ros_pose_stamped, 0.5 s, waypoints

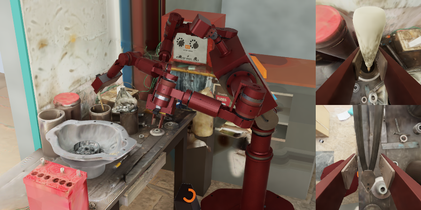R 375 71 111, 20 41 -89, 90 -44 0, 34. L 674 -29 249, 53 -41 -74, -58 -81 3, 21. Camera 295 1782 1090, 4 -89 -45, -100 -4 0
right_pose: {position: {x: 0.3751, y: 0.0706, z: 0.1108}, orientation: {x: -0.826, y: -0.513, z: -0.198, w: 0.124}}
right_gripper: {position: 0.0339}
left_pose: {position: {x: 0.6741, y: -0.0285, z: 0.2486}, orientation: {x: 0.891, y: -0.279, z: 0.336, w: 0.123}}
left_gripper: {position: 0.0207}

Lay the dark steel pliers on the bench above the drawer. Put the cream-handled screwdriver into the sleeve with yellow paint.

right_pose: {position: {x: 0.3835, y: 0.0985, z: 0.0894}, orientation: {x: -0.825, y: -0.515, z: -0.196, w: 0.125}}
right_gripper: {position: 0.0000}
left_pose: {position: {x: 0.6773, y: -0.0248, z: 0.2134}, orientation: {x: 0.889, y: -0.286, z: 0.326, w: 0.143}}
left_gripper: {position: 0.0000}
